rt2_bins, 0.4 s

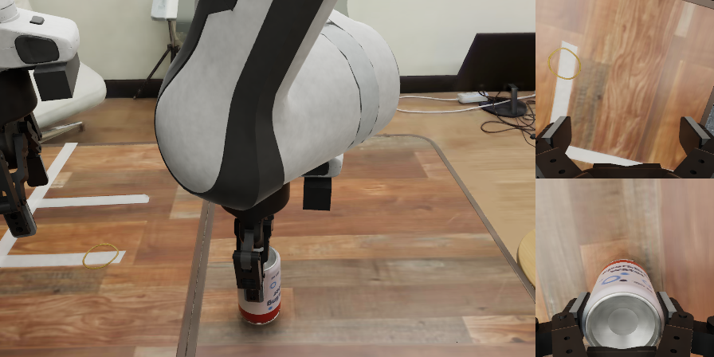R 344 32 75, -1 0 -100, -99 13 1, 50. L 355 272 176, 0 0 -100, -97 -24 0, 84. Camera -35 18 465, 83 0 -56, -1 -100 -2

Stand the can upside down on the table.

0 128 128 128 128 128 128 224 128 128 128 128 128 128 0
